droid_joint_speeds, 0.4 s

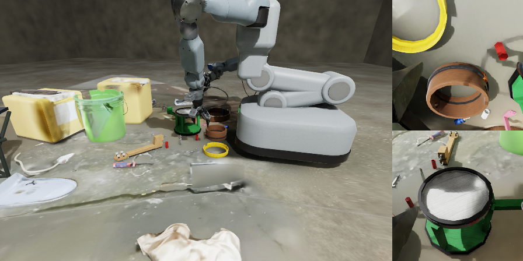R joints -88 42 30 106 21 -5 -47, 358 -180 272, 44 75 -50, 86 -51 0, 101. L joints -29 -47 123 -110 146 -16 -14, 254 172 147, -9 -25 -97, 95 -33 0, 89. Camera 43 1275 603, 20 -89 -40, -98 -22 0

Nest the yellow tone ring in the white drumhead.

[0.00, 0.00, 0.00, 0.00, 0.00, 0.00, 0.00, 0.00, 0.00, 0.09, 0.11, 0.01, 0.11, 0.07, 0.05, 0.00]
